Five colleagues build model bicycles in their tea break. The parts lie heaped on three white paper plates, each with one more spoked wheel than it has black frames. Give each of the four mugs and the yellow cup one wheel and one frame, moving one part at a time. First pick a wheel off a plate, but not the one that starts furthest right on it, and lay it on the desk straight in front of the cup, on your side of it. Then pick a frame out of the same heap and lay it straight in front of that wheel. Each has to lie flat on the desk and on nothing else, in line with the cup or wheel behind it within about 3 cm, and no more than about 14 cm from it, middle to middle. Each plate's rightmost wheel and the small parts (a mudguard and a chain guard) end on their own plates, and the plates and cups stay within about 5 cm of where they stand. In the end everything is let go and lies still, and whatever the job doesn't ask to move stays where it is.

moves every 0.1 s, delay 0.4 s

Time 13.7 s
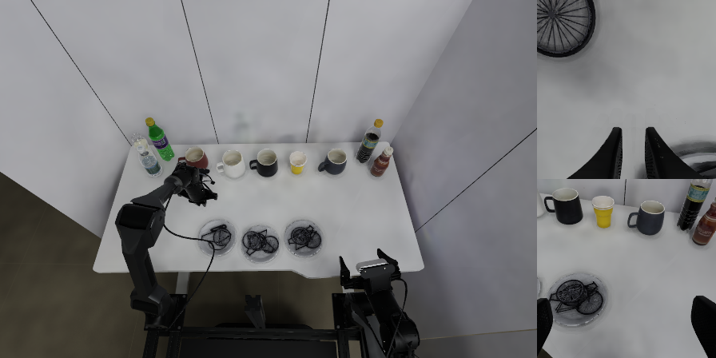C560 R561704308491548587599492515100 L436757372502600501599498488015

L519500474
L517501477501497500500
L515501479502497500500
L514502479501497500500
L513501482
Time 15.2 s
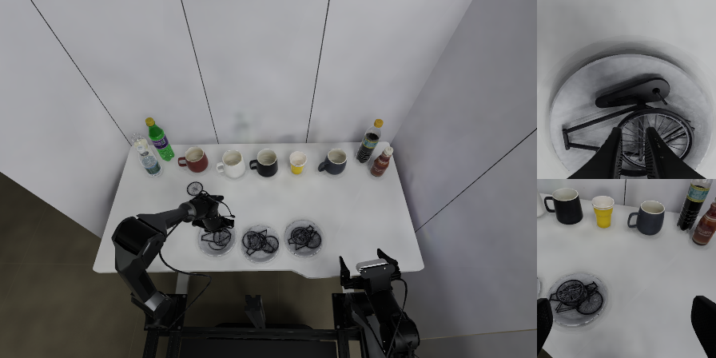C560 R561704308491548587599492515100 L452759347500600501600500500015

L502498500
L502498500
L502498500
L502498500
hold
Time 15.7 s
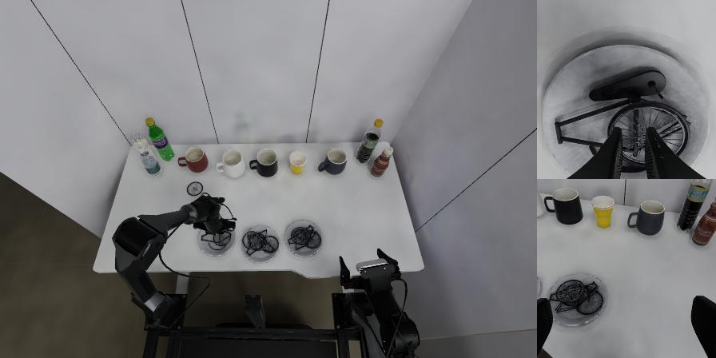C560 R561704308491548587599492515100 L453760346500600501600500501015

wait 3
L498500500500507500500
L496499500500515501500
L494499500500522501500
L492499501500524501500
L489500501500524501500
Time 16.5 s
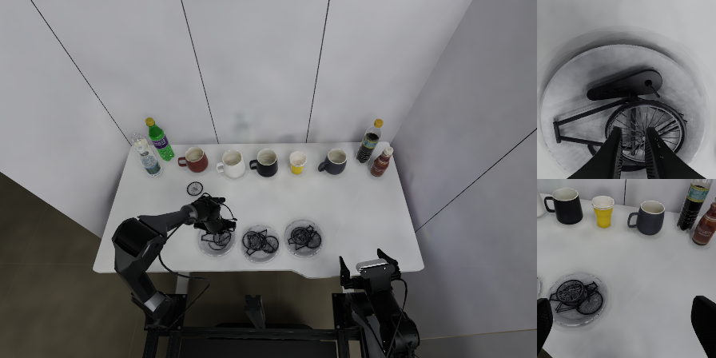C560 R561704308491548587599492515100 L453759346500600502600500500015

L488500502500524501500
L487500502499524501500
L486500502499524501500
L487500501499524501500
L487501500499524501500
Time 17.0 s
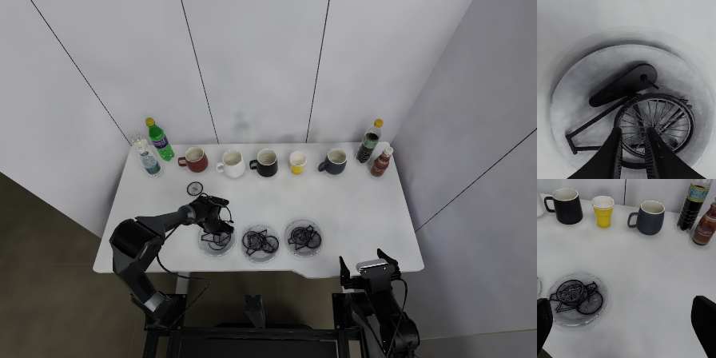C560 R561704308491548587599492515100 L452759345500600502597501475015

L488501500500524501500
L489501500500524500500
L490501501500524500500
L491501501499524500500
L493501501499524500500
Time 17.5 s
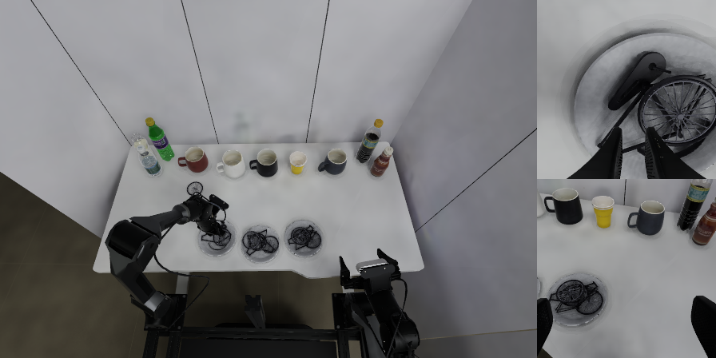C560 R561704308491548587599492515100 L447759346499600502581502442015

L494501500499523500500
L495501500499523500500
L496501500499523500500
L497501500499515500500
L498501499499508500500
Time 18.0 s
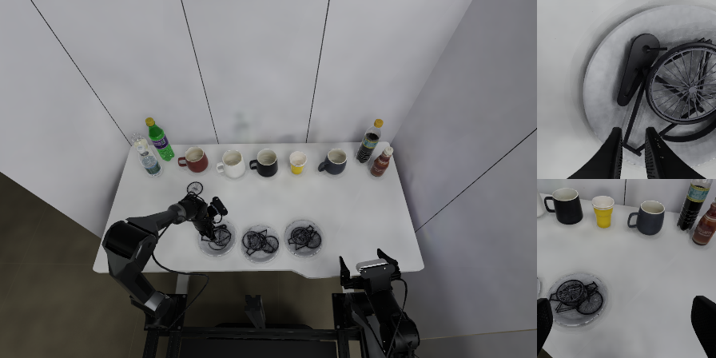C560 R561704308491548587599492515100 L443759346499600502557503418015

hold
hold
hold
hold
L499509499
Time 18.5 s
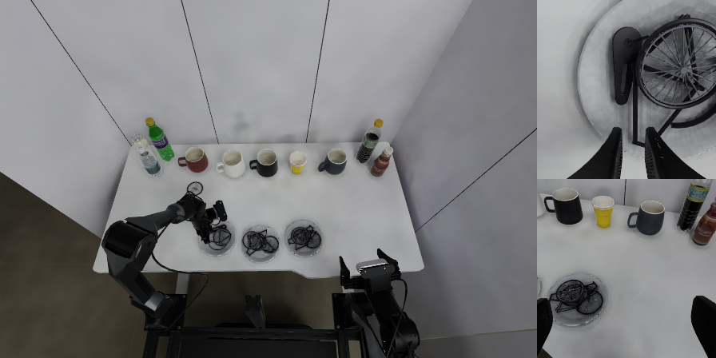C560 R561704308491548587599492515100 L442759346498600502536502407015

L499518498
L499522499
L499522499
L500515500
L500510500
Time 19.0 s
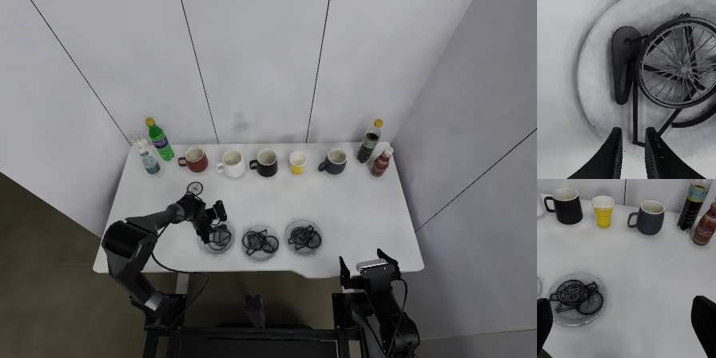C560 R561704308491548587599492515100 L442760346499600502535502406015

L499507499
L499506499
L499505498
L499504499
L499504499
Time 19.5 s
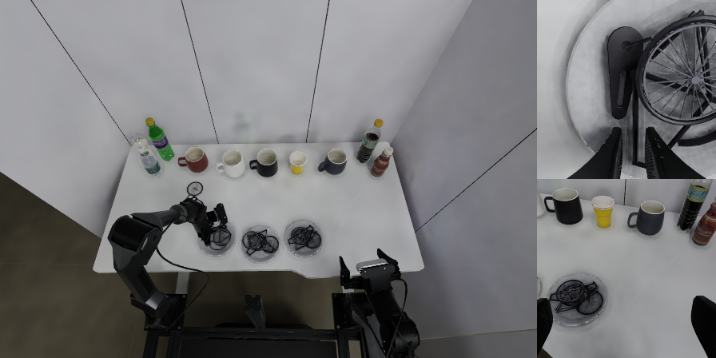C560 R561704308491548587599492515100 L442765346499600502536502407015

L499504499
L499503499499500500485
L499502500499500500485
hold
hold
